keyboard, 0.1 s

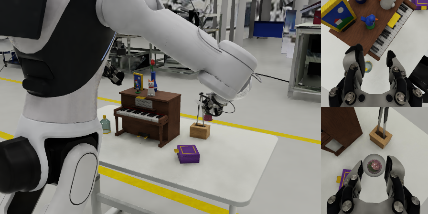R 194 388 1158, -19 64 75, 97 0 25, 44. L -181 309 1312, 66 75 5, 8 0 -100, 44. Camera 565, 0 31 95, 100 0 0

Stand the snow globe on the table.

R> d7 f9 s7 x15 L> d9 r8 s3 l1
